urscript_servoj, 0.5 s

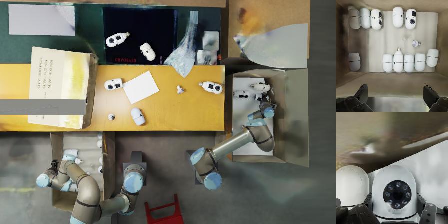R joints 29 -2 71 -181 -75 -140, 532 -803 177, 38 -18 -91, -91 10 -40, 68. L joints 162 -60 118 -148 -91 -17, 32 784 513, 0 0 -100, -100 0 0, 88. Camera 520 190 2660, -4 -8 -100, 0 -100 8
servoj([0.4993, -0.0276, 1.2435, -3.1559, -1.3155, -2.4512]) # right
rq_move(56) # right
servoj([2.8316, -1.0532, 2.0572, -2.5830, -1.5826, -0.2976]) # left
rq_move(0) # left

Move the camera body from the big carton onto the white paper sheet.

servoj([0.5158, -0.1600, 1.3621, -3.1036, -1.3456, -2.4433]) # right
rq_move(173) # right
